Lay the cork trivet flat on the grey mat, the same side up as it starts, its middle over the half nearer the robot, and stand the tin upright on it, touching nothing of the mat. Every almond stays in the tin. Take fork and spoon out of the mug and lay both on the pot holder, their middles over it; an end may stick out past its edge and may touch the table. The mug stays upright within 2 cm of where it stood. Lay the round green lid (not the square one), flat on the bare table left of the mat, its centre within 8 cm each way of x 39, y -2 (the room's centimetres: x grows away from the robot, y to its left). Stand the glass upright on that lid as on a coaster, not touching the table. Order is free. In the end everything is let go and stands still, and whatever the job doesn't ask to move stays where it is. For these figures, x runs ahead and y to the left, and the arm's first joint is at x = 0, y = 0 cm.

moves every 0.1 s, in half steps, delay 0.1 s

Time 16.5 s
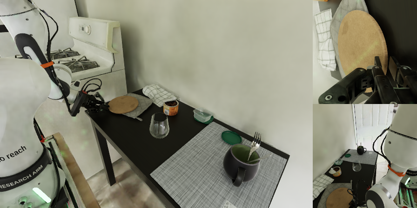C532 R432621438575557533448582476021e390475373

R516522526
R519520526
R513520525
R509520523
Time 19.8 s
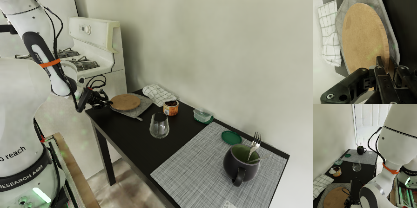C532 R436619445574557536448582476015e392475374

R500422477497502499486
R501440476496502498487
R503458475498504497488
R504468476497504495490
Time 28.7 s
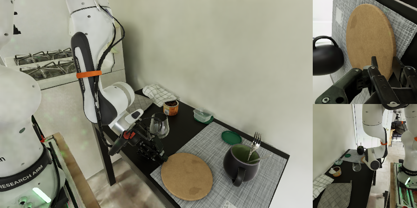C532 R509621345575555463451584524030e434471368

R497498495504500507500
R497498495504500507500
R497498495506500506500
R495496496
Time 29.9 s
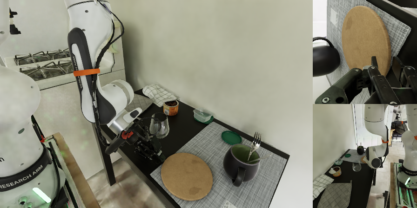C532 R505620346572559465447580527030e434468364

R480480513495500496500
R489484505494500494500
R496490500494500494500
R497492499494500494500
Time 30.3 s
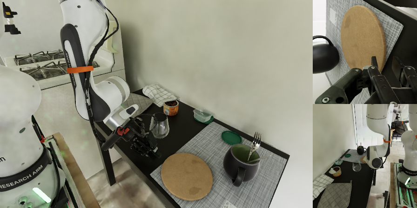C532 R502618348572560466446580527030e432465361

R498494501494500494500
R499496503495500496500
hold
hold
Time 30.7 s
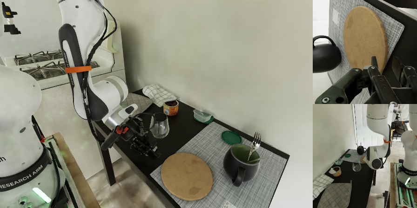C532 R502617348573558464448581526030e431465361

hold
R502502496
R501502497
R501504497
R501504497
R502502499
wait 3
R515462502502500503500
R528422506504502507500
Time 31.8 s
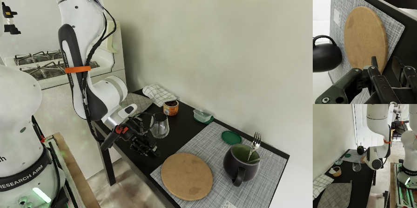C532 R502617348573558464448582525030e431465362

R552414512508502514500
R569420521515504521500
R576438521520504525500
R585456523521504530500
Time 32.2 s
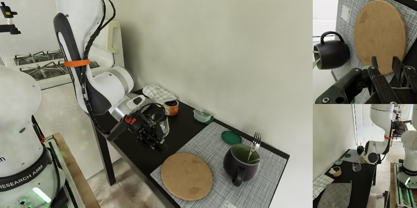C532 R509608349570562464444579527030e431460350

R590468527521502530500
R592476530520500528500
R595484535520500528500
R598490536517500527500
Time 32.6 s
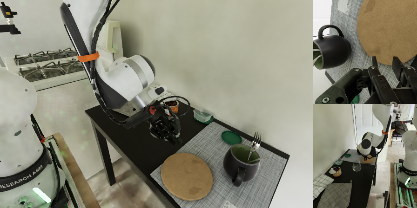C532 R521603353559574468435567535030e434457341

R600498537517500527500
R602506540516498526500
R603512545516498526500
R601514546515498524500
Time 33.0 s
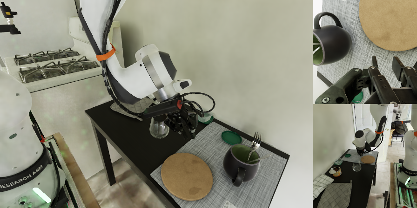C532 R534601357546585474427553543030e440460343

R602518550515496524500
R603520552516496523500
R602522550515498524500
R600524548515500524500
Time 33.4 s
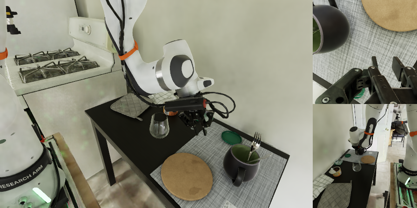C532 R547603364534592482421539547030e448465345

R600528551513500525500
R599530554513500525500
R599536557513500525500
R598540559513500525500
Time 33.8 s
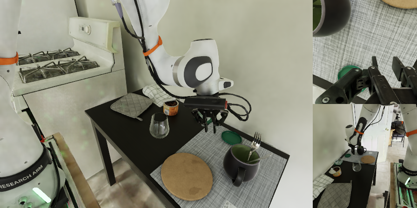C532 R557605370523597488417526549030e458470344

R594542557514502522500
R578536543511502517500
R570534537508502514500
R561530530507502512500
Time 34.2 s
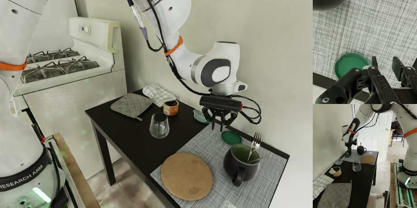C532 R568610378510599494415512551030e469481344

R556524529506502510500
R551520525506502510500
R548518520505502509500
R542516514506502506500
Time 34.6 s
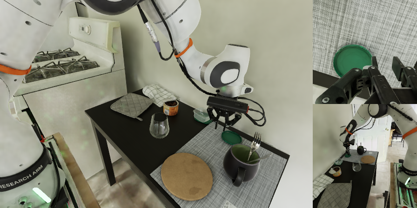C532 R572613382505600497415506552030e474488345

R538514512505500504500
R534514509503500505500
R531512509503502505500
R531512509503502505500
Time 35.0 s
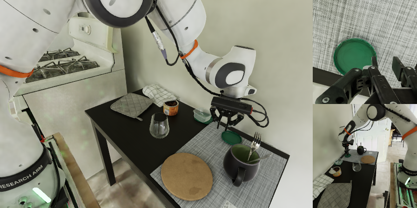C532 R576615385502600499415502552030e477493345

R526510505
R524508501
R520506497
R517504497
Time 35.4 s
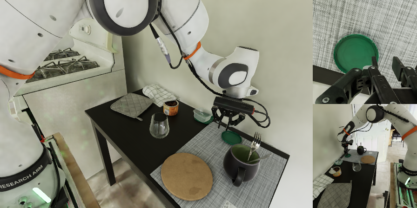C532 R577616386500600500415500552030e479496345

R514504496
R513502494
R511504495
R509502495
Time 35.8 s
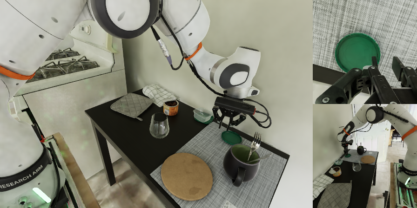C532 R579616386500600500415500552030e480497345

R503502498
hold
hold
hold
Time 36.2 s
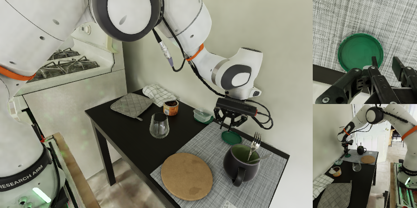C532 R580616385500600500415500553030e480498345

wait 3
R500526504
R501554509
R502554511
R506554510
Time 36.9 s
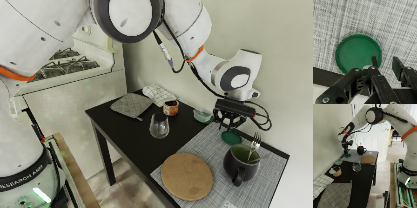C532 R579619386498600500415499553030e481499345

R511546510
R514528508
R514516508
R513506506
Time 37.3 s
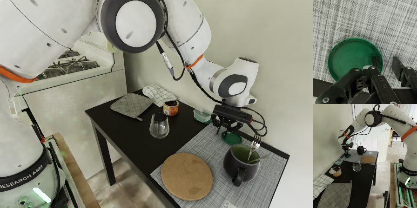C532 R578625386497600500415498552030e482503346

R511502507
R510504505501500494470
R509504506500500496470
R507504503500500496474
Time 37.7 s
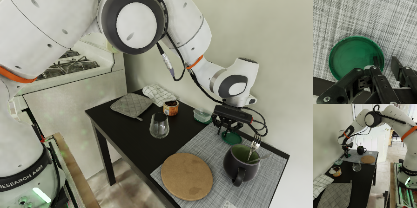C532 R579625387498600500415498552021e482504346

R504504502499500498484
R504502500499500498494
R502502496
R502502496
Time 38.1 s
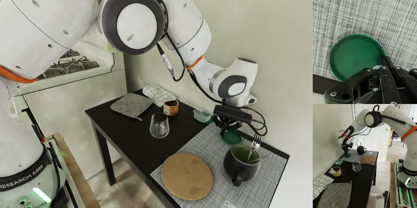C532 R580626387499600501415499552004e482504346

R501502497
R501502497
R501502497
R501502497
hold
R501486497
R501472497
R499442498
R497414499
R492420498
R483436496
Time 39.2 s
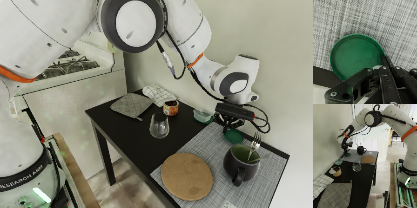C532 R582621387502600501415501552003e482503346

R481460495
R477478493
R475484494
R475486494
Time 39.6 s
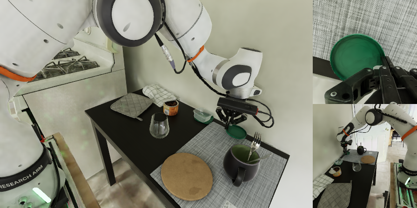C532 R583617388502600501415501552003e481500346

R478484495
R483484496
R488486500
R494492501
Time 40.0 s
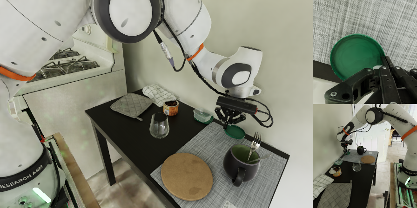C532 R580616387500600500415500552003e480499346

R497500502
R499504503
R502506503
R505504504
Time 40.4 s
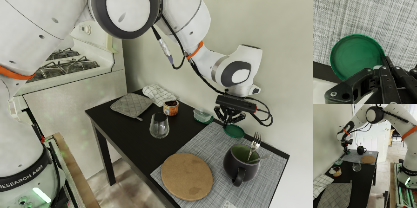C532 R579614386499600500415500552003e480497345

R505502504
R505502504
R507502503
R507502503
R507502503
R507502503
R507502503
R507502503
R506502501
R506504501
R506504501
R503504501
R503504501
hold
